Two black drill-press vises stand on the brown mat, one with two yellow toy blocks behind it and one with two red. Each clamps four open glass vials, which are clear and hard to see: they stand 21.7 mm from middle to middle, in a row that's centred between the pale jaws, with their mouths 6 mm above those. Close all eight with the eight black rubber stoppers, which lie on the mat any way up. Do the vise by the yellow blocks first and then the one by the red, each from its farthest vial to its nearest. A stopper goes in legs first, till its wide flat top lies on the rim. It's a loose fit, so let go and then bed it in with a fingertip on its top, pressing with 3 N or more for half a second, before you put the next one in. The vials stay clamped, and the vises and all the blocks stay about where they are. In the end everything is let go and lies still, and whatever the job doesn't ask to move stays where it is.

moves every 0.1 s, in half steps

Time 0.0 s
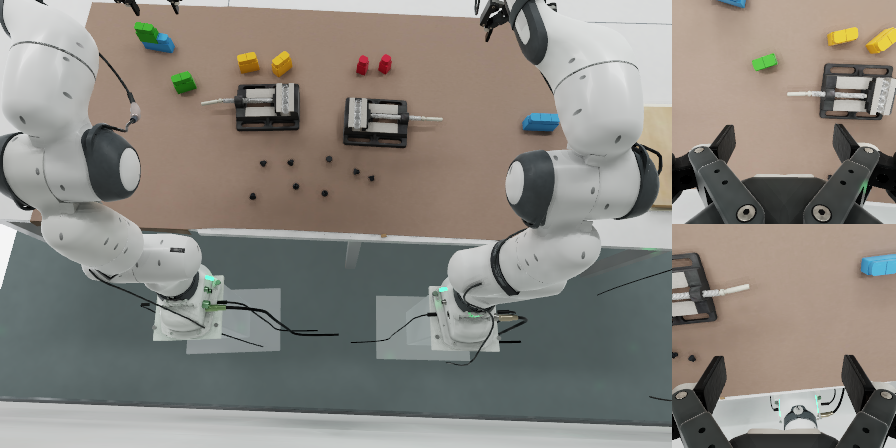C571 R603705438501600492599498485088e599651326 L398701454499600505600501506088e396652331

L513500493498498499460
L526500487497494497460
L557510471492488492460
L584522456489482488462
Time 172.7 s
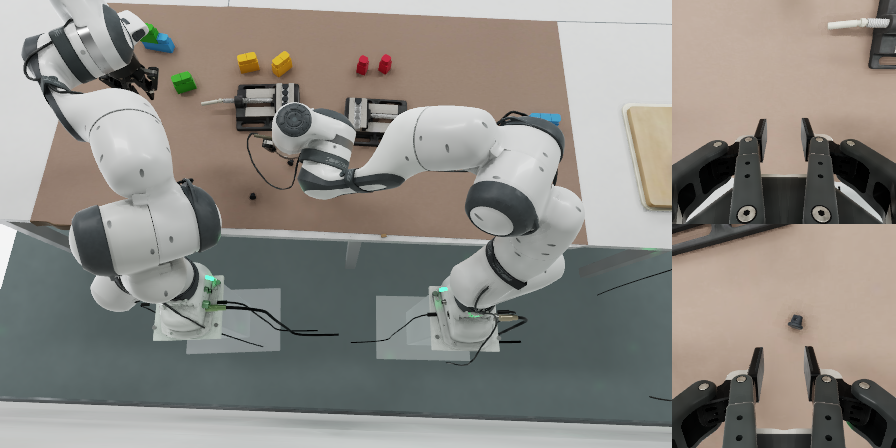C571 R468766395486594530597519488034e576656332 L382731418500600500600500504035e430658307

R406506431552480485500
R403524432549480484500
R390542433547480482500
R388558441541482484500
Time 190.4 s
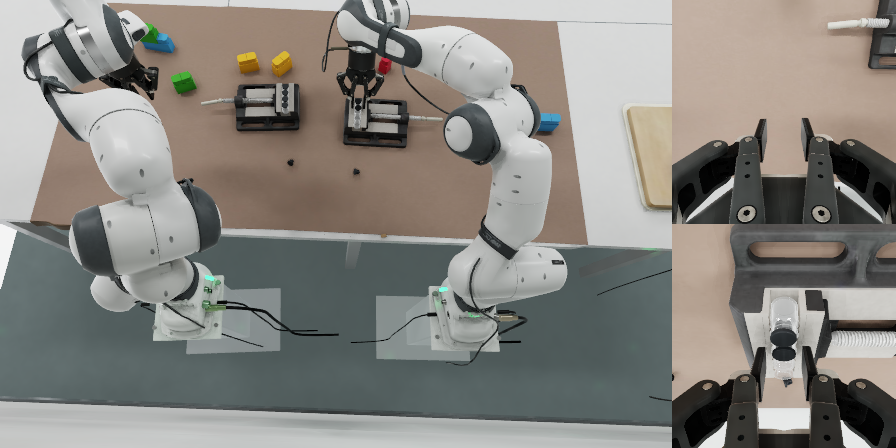C571 R520773440497588452600500495031e583687374 L382731418500600500600500504035e430658307

R499476494
R498476492
R500484490
R501492489
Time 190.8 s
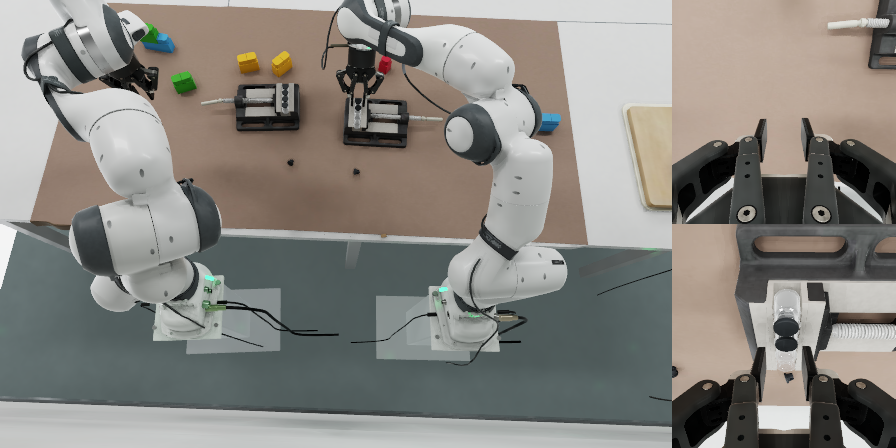C571 R519770440497588453600501495031e583686374 L382731418500600500600500504035e430658307

R502496491
R502498491
R500496494
R500496494
R500496494
R500496494
R500496494
R500496494
R500496494
R500496494
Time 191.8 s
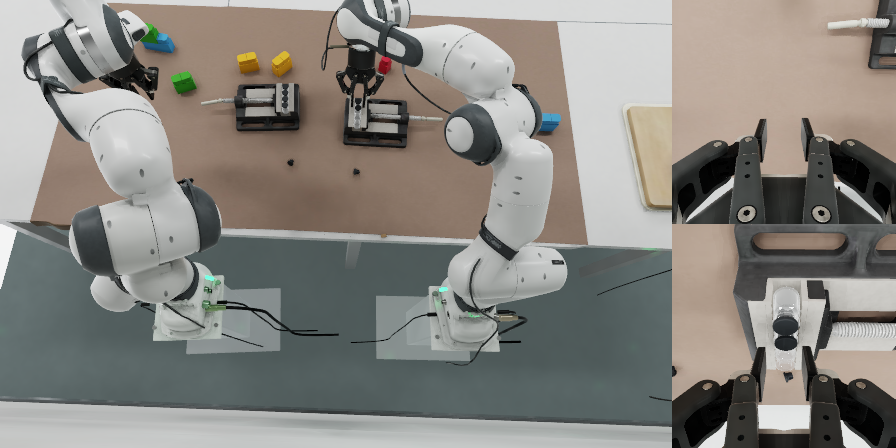C571 R520771439497588452600501495031e583686373 L382731418500600500600500504035e430658307

R501496496
R501496498
hold
hold
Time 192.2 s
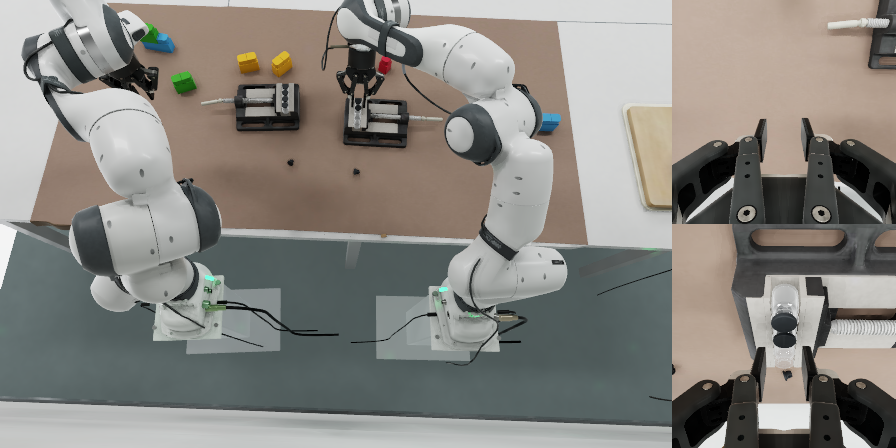C571 R520770439498588452600500495031e583686373 L382731418500600500600500504035e430658307

R500502498500500500473
R498506499500500500473
R498510499500500500475
R498512500500500500493
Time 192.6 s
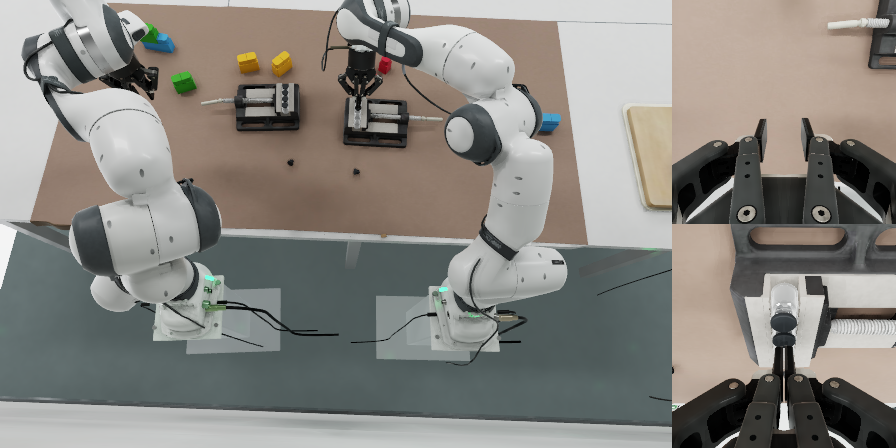C571 R520771438498587451600500496004e583686373 L382731418500600500600500504035e430658307

R499514502
R497516505
R497520505
R498522507
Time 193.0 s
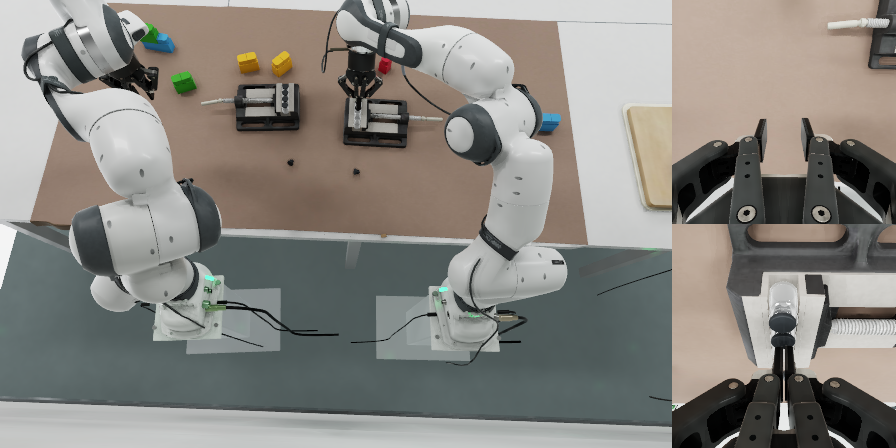C571 R520771437498587451600500496004e583686373 L382731418500600500600500504035e430658307

R496524509
R497524511
R497526513
R497530513
R497532511
R497536511
R497540511
R499544511
R499544511
R499544511
R499544511
R499544511
R499544511
R499544511
R499544511
R499544511
R499544511
R499544511
R499544511
R499544511
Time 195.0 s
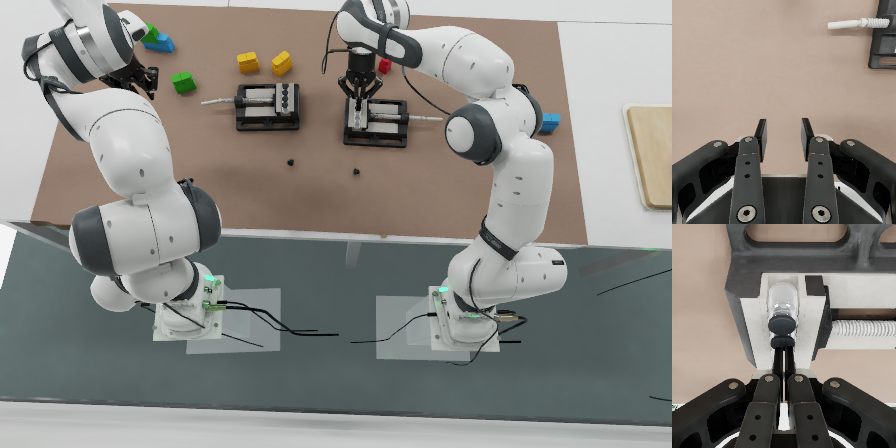C571 R520772437498587450600500496004e583686373 L382731418500600500600500504035e430658307

R499532511504500501530
R499522511504500501530
R499506511504500501528
R499490511504500499514
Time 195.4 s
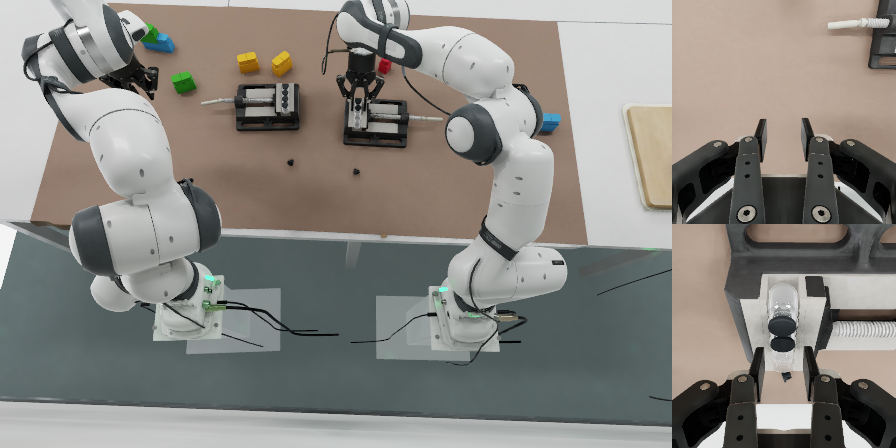C571 R520772437498587451600500496033e583685373 L382731418500600500600500504035e430658307

R491480506508502498500
R484474502514502497500
R468480487523504492500
R452490473534508487500
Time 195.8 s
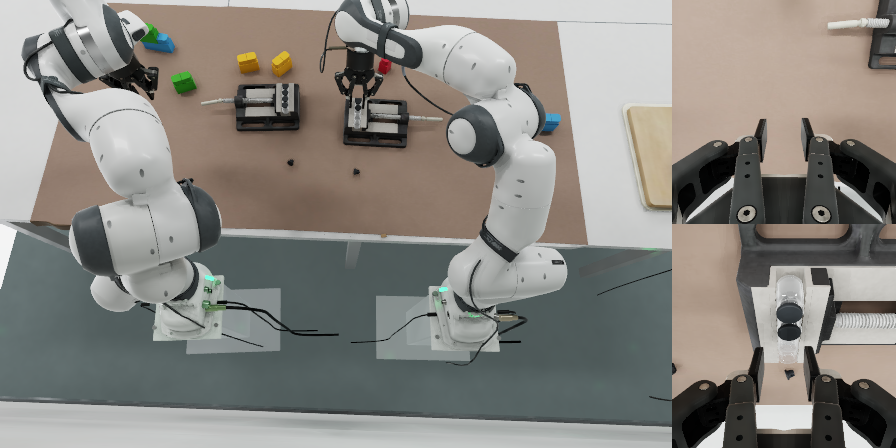C571 R517769437498589455600500495034e583682370 L382731418500600500600500504035e430658307

R437498454545510483500
R432502443554512478500
R435502438560512475500
R439500439566510473500
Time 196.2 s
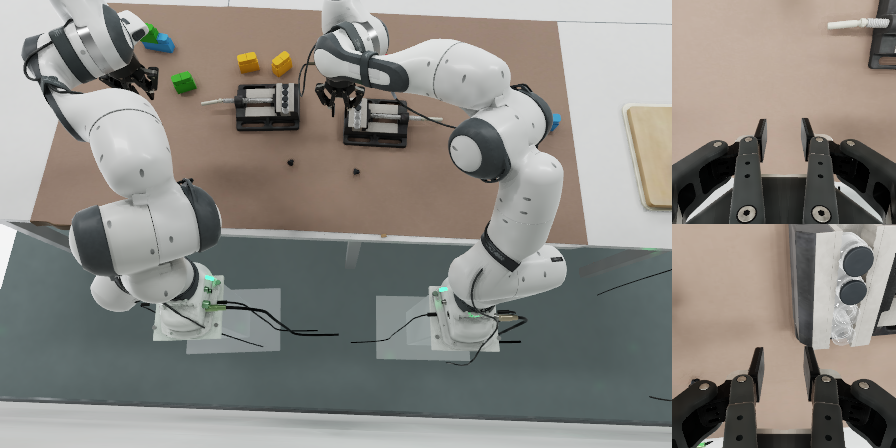C571 R505769429502597476599494487034e579671359 L382731418500600500600500504035e430658307

R440498443566510475500
R437498448567510479500
R435496452567510481500
R431496455568510485500
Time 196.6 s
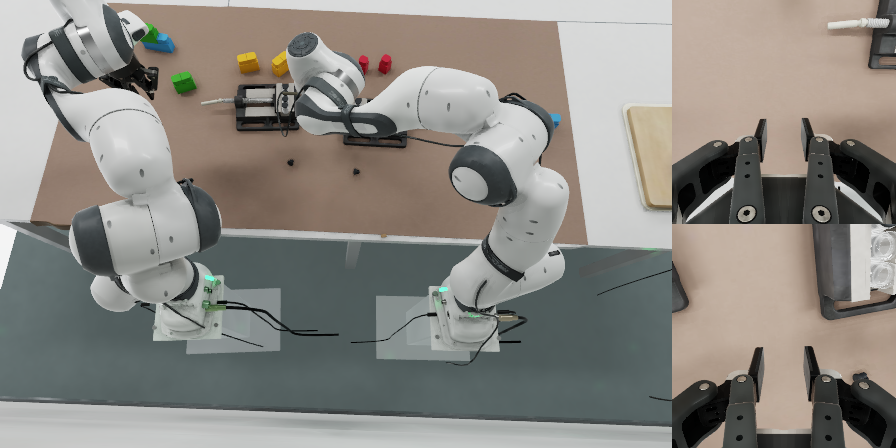C571 R495770418513599505597488478034e575663346 L382731418500600500600500504035e430658307

R426498459567510487500
R420502460567510489500
R414510462566508494500
R408520461567508496500
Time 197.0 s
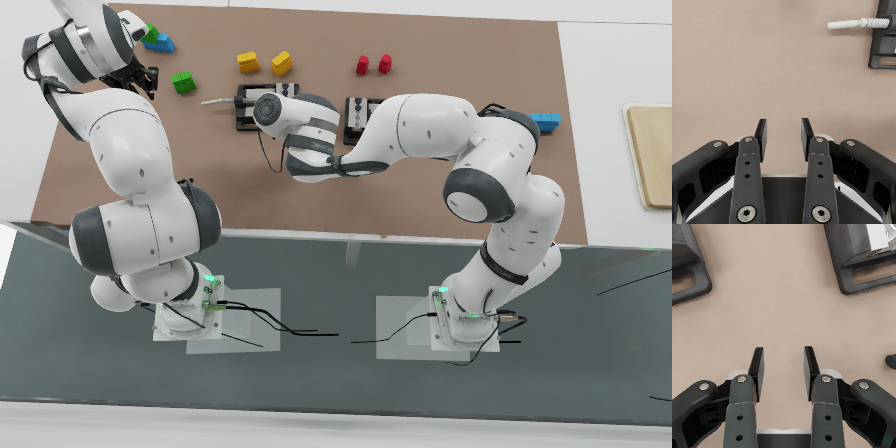C571 R485772409522592534594489468034e569662339 L382731418500600500600500504035e430658307

R411528466561506497500
R415536472555504497500
R422536484545502499500
R427534496537502501500
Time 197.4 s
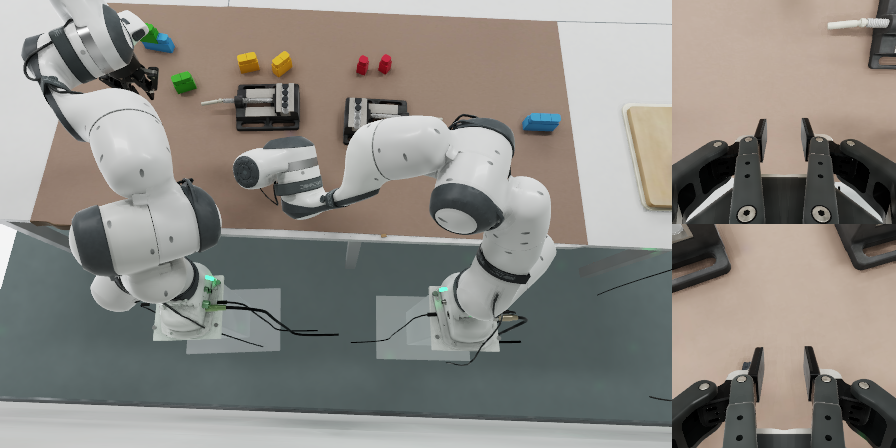C571 R478776400526580554593494463034e561664336 L382731418500600500600500504035e430658307

R434524508529502501500
R438514515523500502500
R445508520517498504500
R450506523514498505500
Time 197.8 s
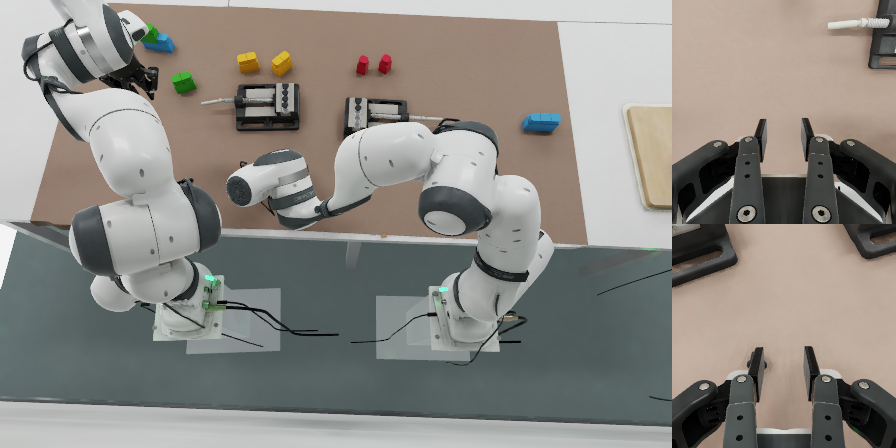C571 R475779399528576559592496461034e557667336 L382731418500600500600500504035e430658307

R456502521511498503500
R458500521511498503500
R457498519511496503500
R457500517511496503500
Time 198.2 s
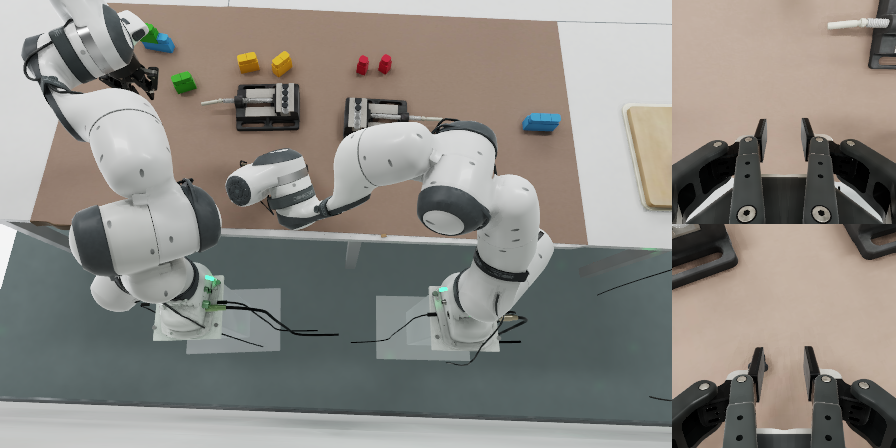C571 R475779399528576559592496461034e556668337 L382731418500600500600500504035e430658307

R457500517511496503500
R457500517511496503500
R457500519511496503500
R457500519511496503500
R463502515509498504500
R470502512505498503500
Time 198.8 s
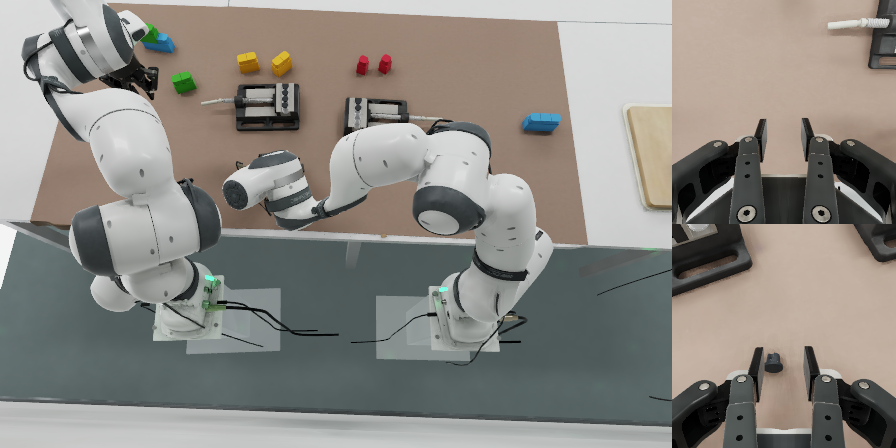C571 R471780400527574562593498462034e555669337 L382731418500600500600500504035e430658307

R482498509
R490494509
R496490507
R497490505
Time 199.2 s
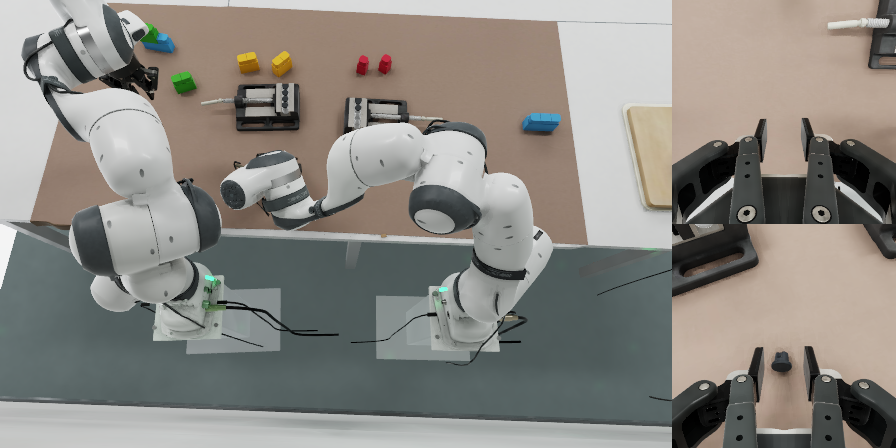C571 R470781401527574562592499462034e553670338 L382731418500600500600500504035e430658307

R497490503
R497490503
R497490503
R497492503
R499494502
R500494500
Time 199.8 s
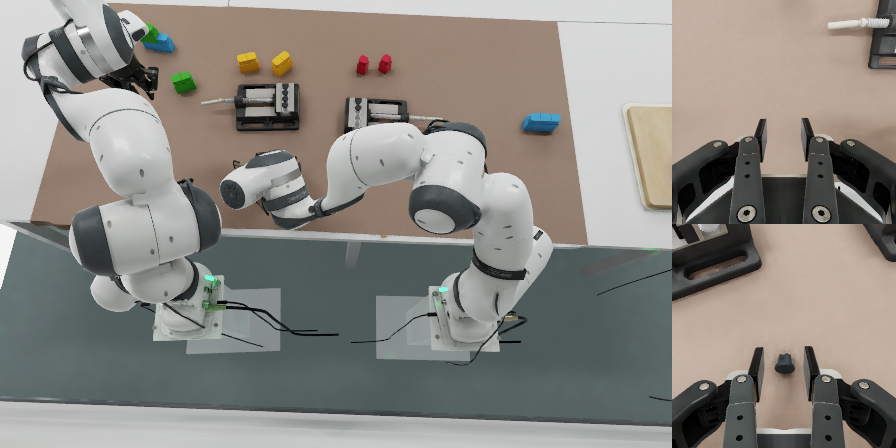C571 R470780401526573563593499462034e553670338 L382731418500600500600500504035e430658307

R500496500
R502496500
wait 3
R502504500
R502510500
R502520500
R501528498
R501534498
R501536498
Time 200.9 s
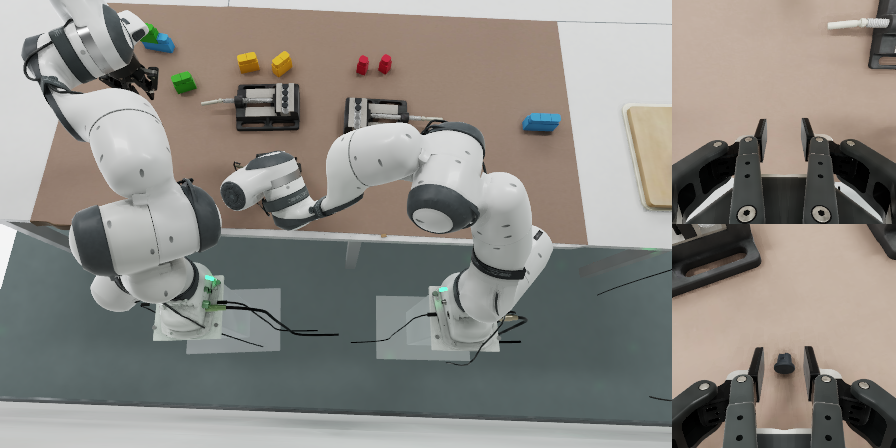C571 R470782401526573563593499463034e553671339 L382731418500600500600500504035e430658307

R500534498
R498528499
R498522499
R496518499
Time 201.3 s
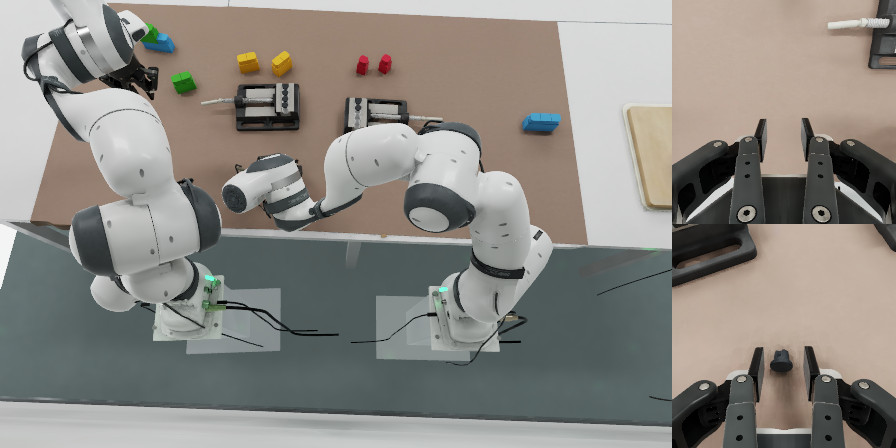C571 R470785401527573563593498462034e552672339 L382731418500600500600500504035e430658307

R496516499
R494514500
R494514500
R494514500
R494512500
R494512500
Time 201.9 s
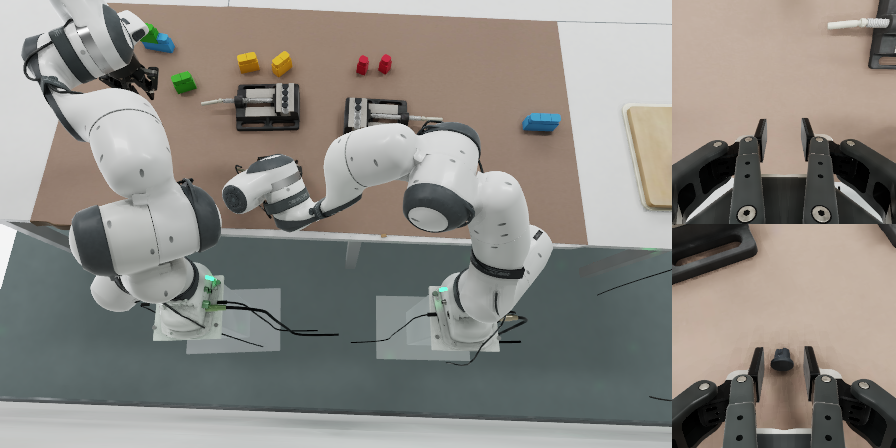C571 R470786401527573563593499462034e551673339 L382731418500600500600500504035e430658307

R496510501
R498508500
R498506500
R498506499
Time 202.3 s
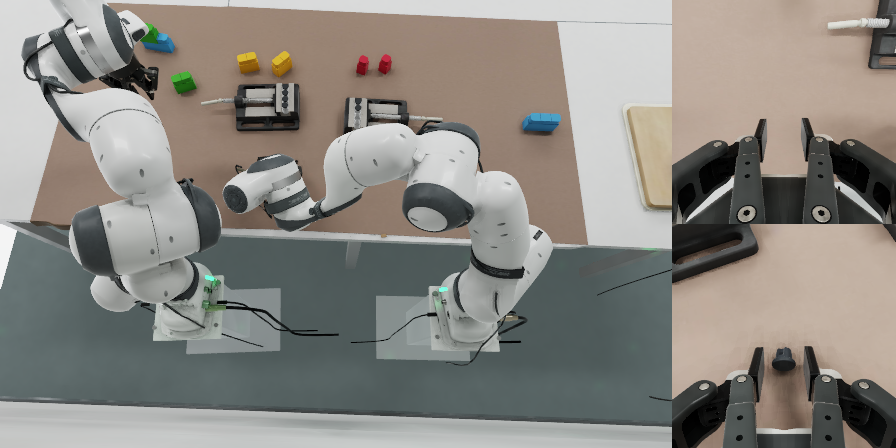C571 R470786401526573563593499462034e551673340 L382731418500600500600500504035e430658307

R498504499
R498504499
R500504498
R500504498
R500504500
R500504500
R500504500
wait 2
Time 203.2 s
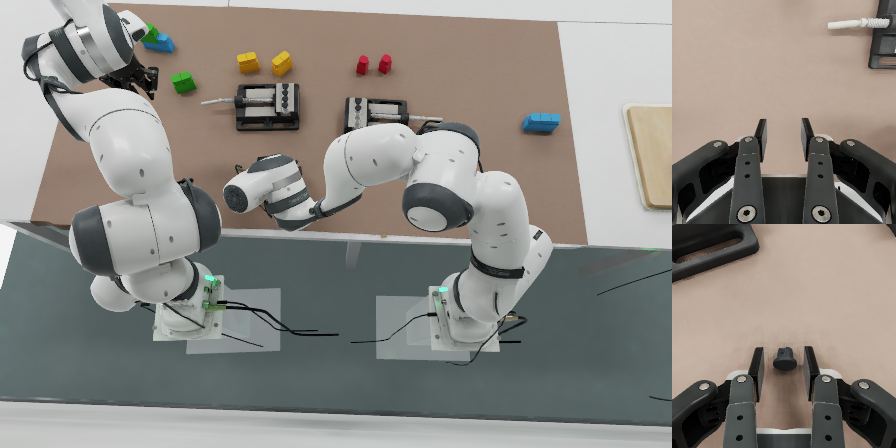C571 R470787402526573563593499463034e551673340 L382731418500600500600500504035e430658307

hold
hold
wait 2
R501500498500500500466
R501498498500500500466
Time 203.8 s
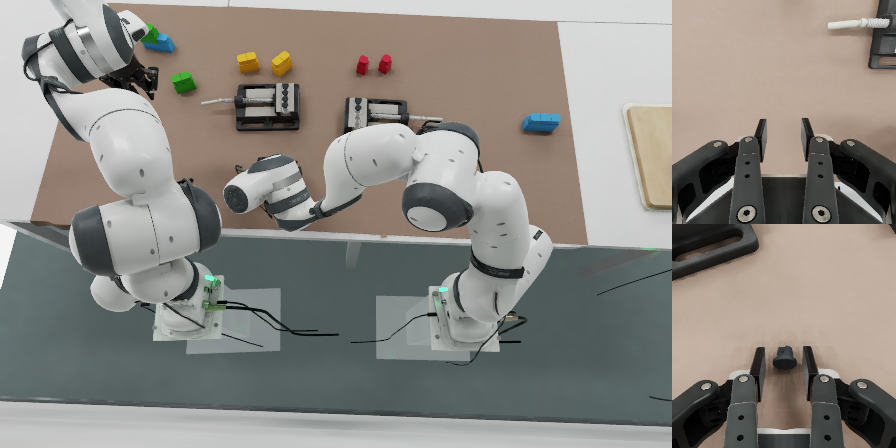C571 R470787401526573563593499463025e551673340 L382731418500600500600500504035e430658307

R500498500500500500468
R500498500500500500483
R500498500500500500483
R500498500500500500483
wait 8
R500488500
R500480500
R507458504496500501490
R515438509490498500490
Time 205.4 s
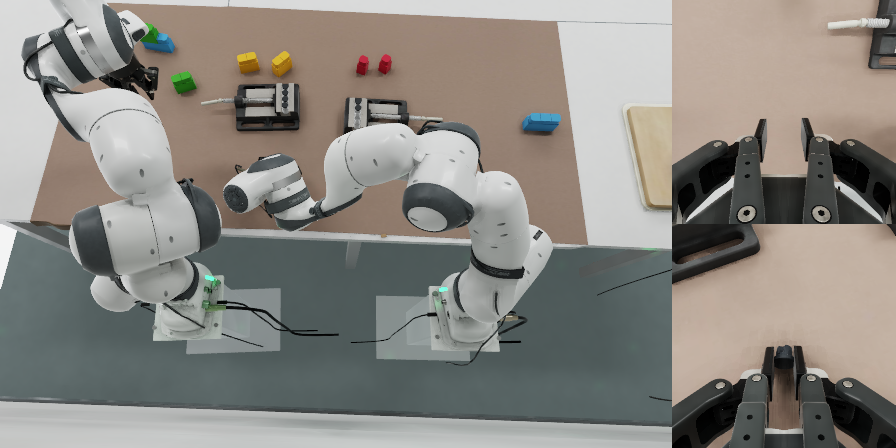C571 R469785402525573563593500463018e552672339 L382731418500600500600500504035e430658307

R533414518478496501490
R551400524463496501490
R574400531450494504490
R589406535442490506490
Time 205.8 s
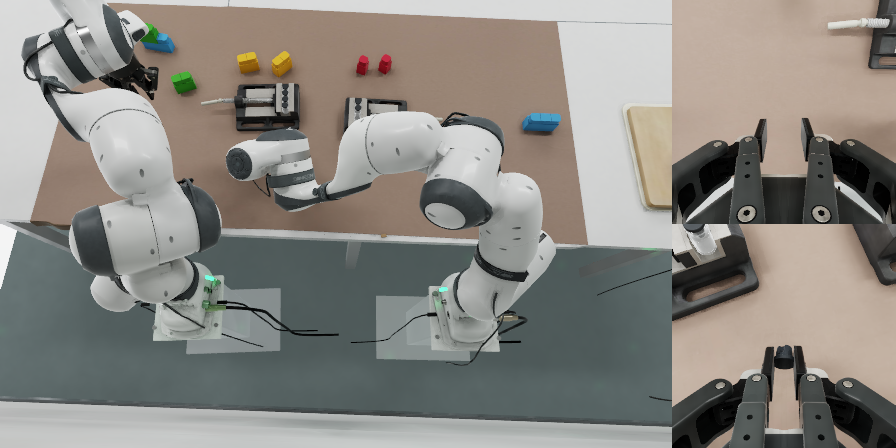C571 R474773408524582552593495465018e560666339 L382731418500600500600500504035e430658307

R596426536438488509490
R597444532438486509490
R589464527437486512490
R581478525437484512490
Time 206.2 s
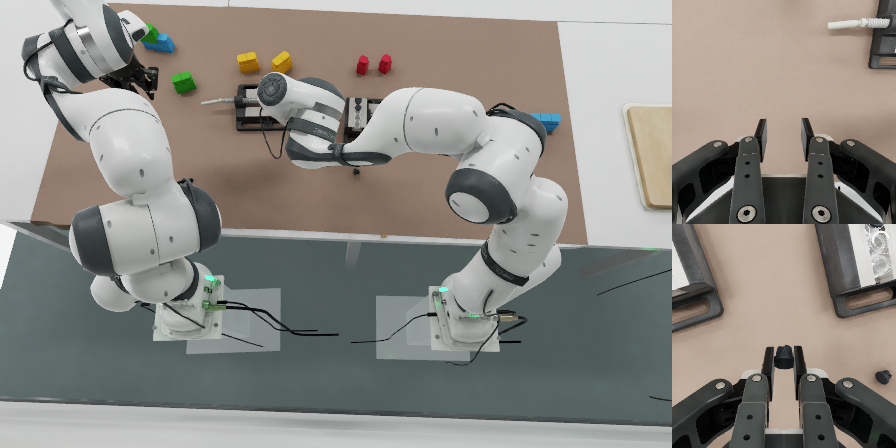C571 R489764417518595526595490472018e572661339 L382731418500600500600500504035e430658307

R575490527436484516490
R571492528436484516490
R565492529435484518490
R557494531435484518490
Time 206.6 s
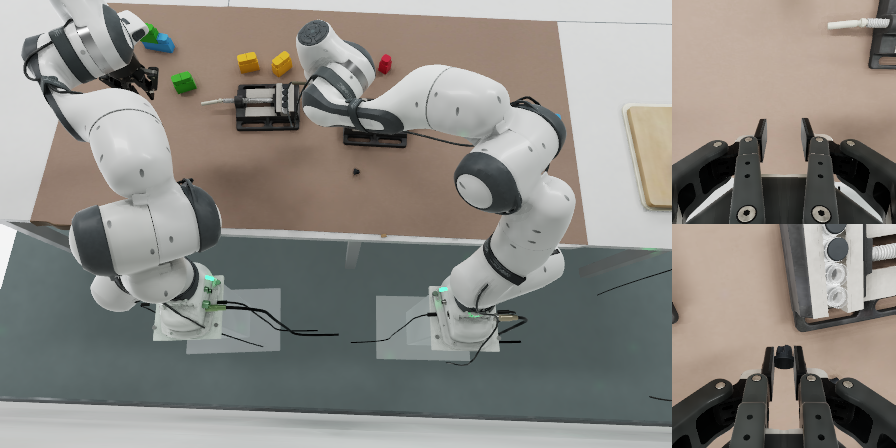C571 R505763424513599500597488481018e578661344 L382731418500600500600500504035e430658307

R548504535434484523490
R543512539432484525490
R534522539436486526490
R526526537441488527490
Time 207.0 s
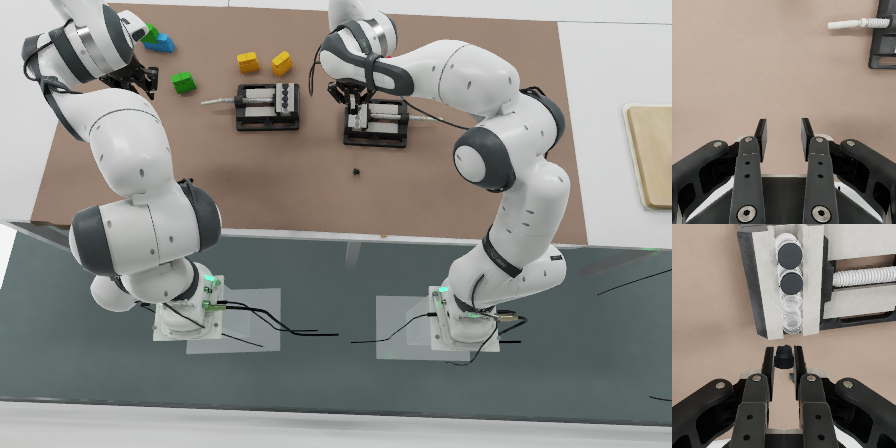C571 R517764430508596474599489489018e581668355 L382731418500600500600500504035e430658307

R511526528451490527490
R501522520457490525490
R490512511467492523490
R484502504474494521490
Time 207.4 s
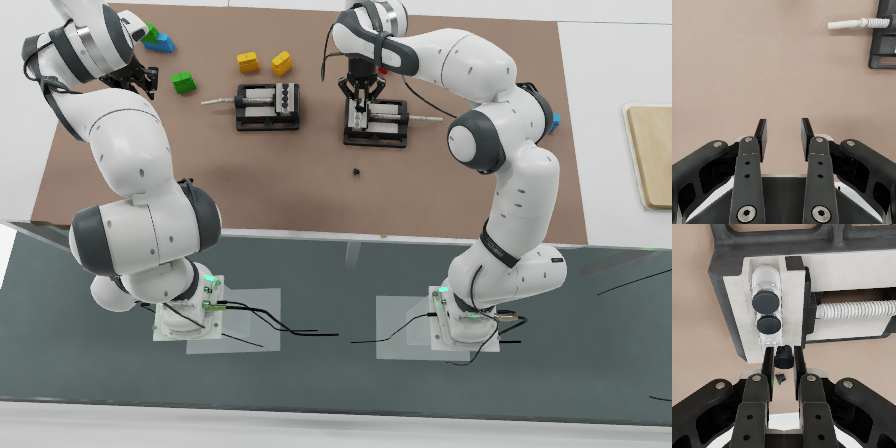C571 R522770435503591458600493493018e582677366 L382731418500600500600500504035e430658307

R479496497480494517490
R477494491485496516490
R477492489487496514490
R476492487489496513490
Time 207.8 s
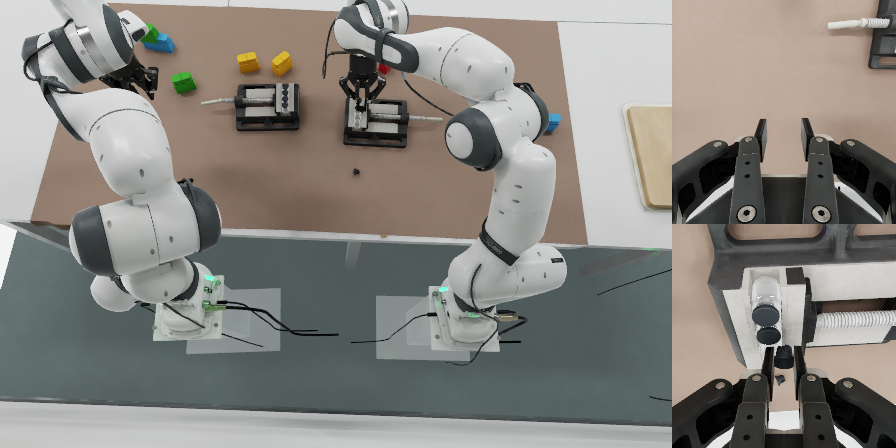C571 R522771436503590456600494494018e582680369 L382731418500600500600500504035e430658307

R476490487489496513490
R476490487489496513490
R476490487489496513490
R478490487489496513490
R478490487489496513490
R481492490491498513490
R484492492492498510490
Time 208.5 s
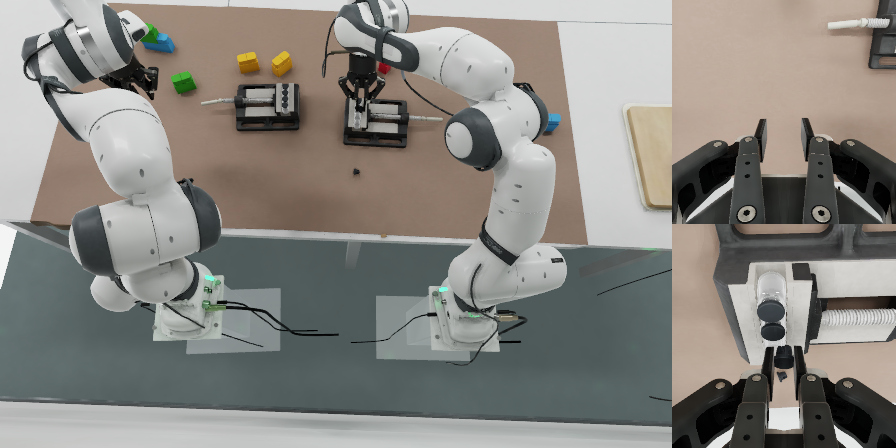C571 R522770436501589455600496495018e582680369 L382731418500600500600500504035e430658307

R484494492492498510490
R485496491492498508490
R485500491492498508490
R485502491492498508490
R485502491492498508490
R486502493494498510490
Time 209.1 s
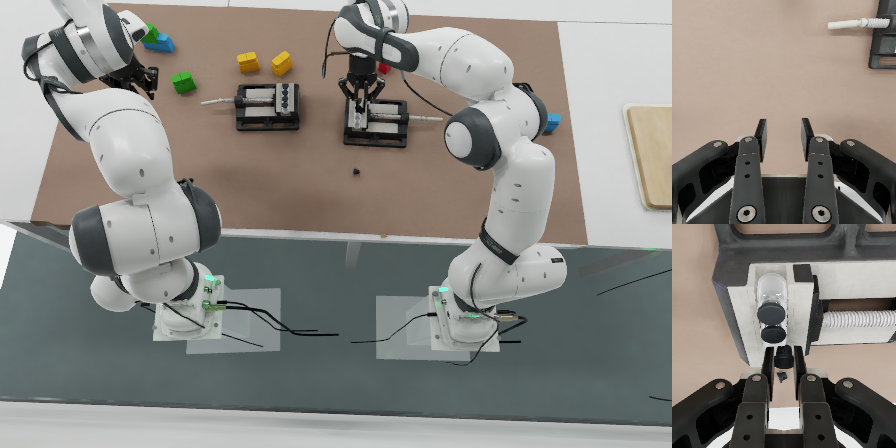C571 R521771436501589454600496495018e582681369 L382731418500600500600500504035e430658307

R484500494494498510490
R484498494494498510490
R484498494494498510490
R484498494494498510490
R484498494494498510490
R484496494494500510490
R484496496496500509490
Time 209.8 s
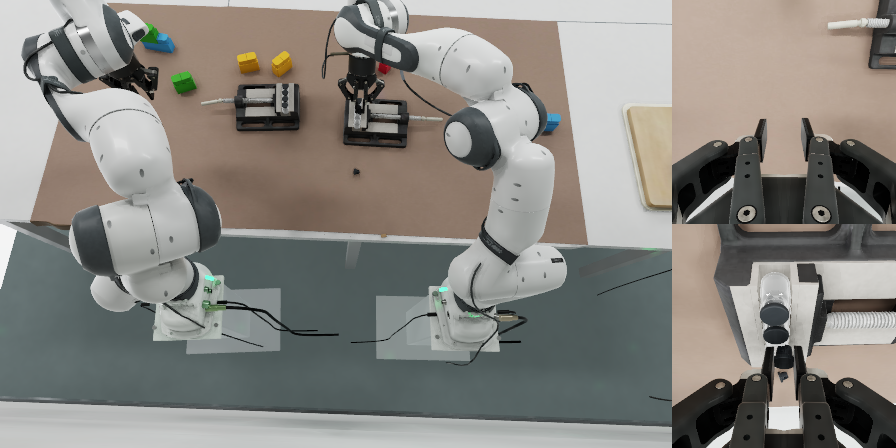C571 R521772435500588453600497495018e582681370 L382731418500600500600500504035e430658307

R489496497496500507490
R491496498497500505490
R491496498497500505490
R491496498497500505490
R491498498497500505490
R491498498497500505490
R493498498497498505490
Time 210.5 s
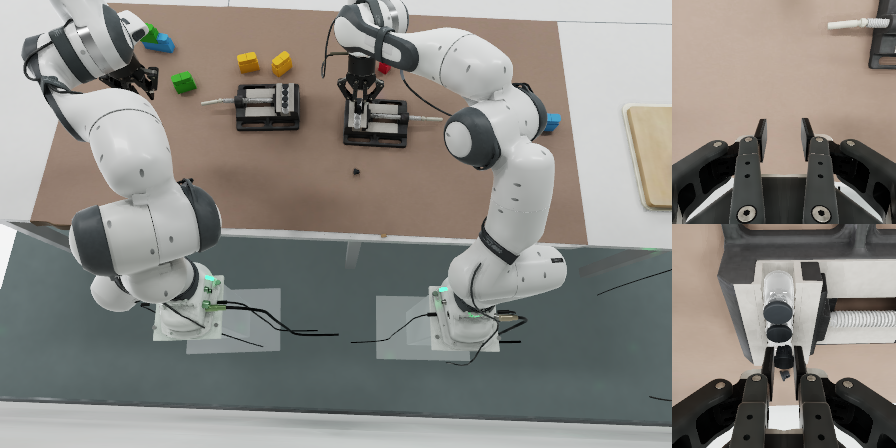C571 R520772435500588453600498495018e582681370 L382731418500600500600500504035e430658307

R493498498
R493498498
R493498498
R493498498
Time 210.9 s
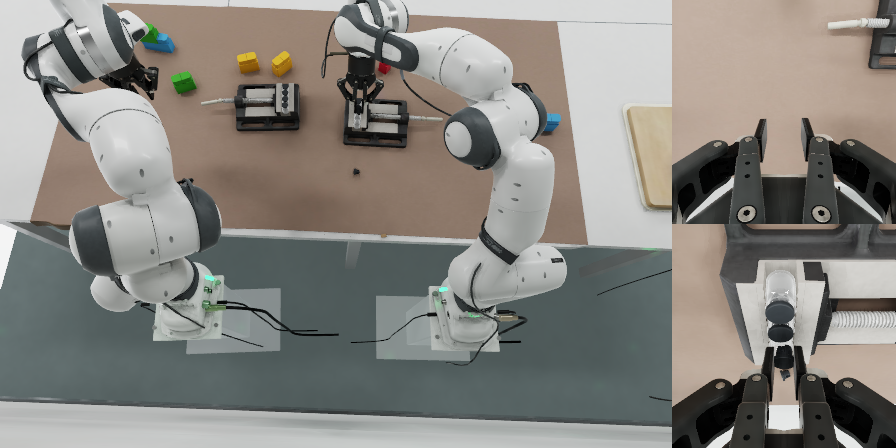C571 R520771435499588452600499496018e582681370 L382731418500600500600500504035e430658307

R496498499
hold
hold
hold
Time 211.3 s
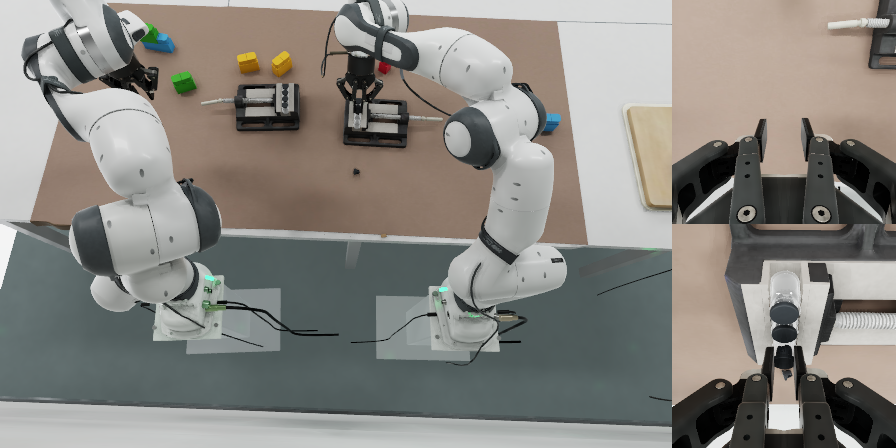C571 R520771435498588452600500496018e582682370 L382731418500600500600500504035e430658307

hold
hold
hold
hold
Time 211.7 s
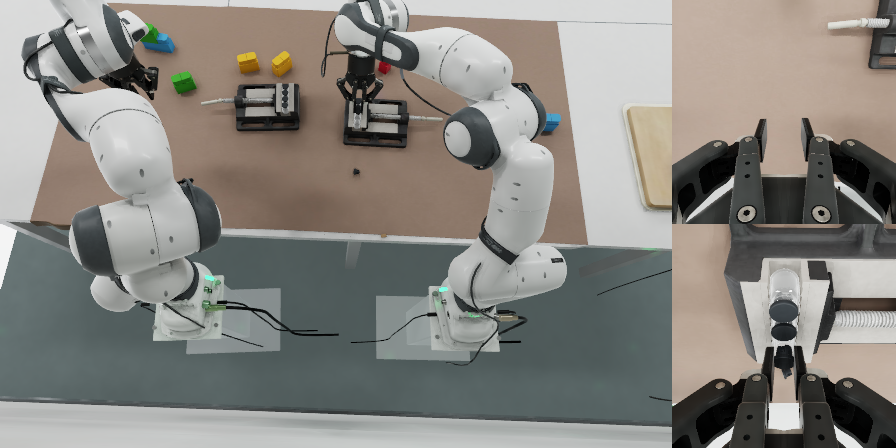C571 R520771435498588452600500496018e582682370 L382731418500600500600500504035e430658307

hold
R500504498
R500506498
R500508498
R500510498
R500510500
R500508500
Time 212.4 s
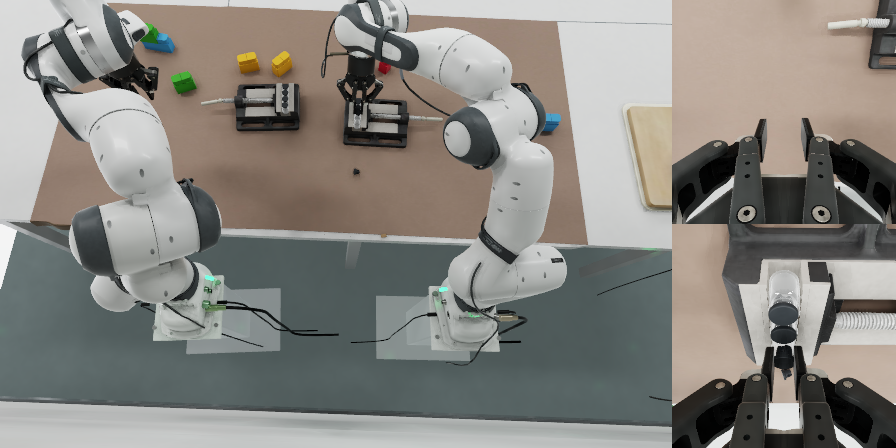C571 R520772435498587451600500496018e582682370 L382731418500600500600500504035e430658307

R500508500
R500508500
R500508502
R499506502
R499506502
R499506502
R499504502
R499504502
R499504502
R499504502
R499504502
R499504502
R500504502
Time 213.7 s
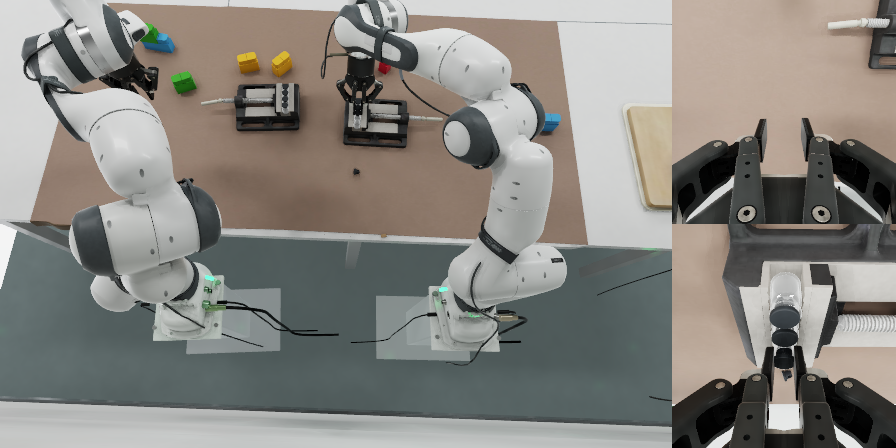C571 R519773435498587451600500496018e581682371 L382731418500600500600500504035e430658307

R500504502
R502504500
R502504500
R502504500
R502504500
R502504500
R502504500
hold
R502498500502500500514
R502492500502500500513
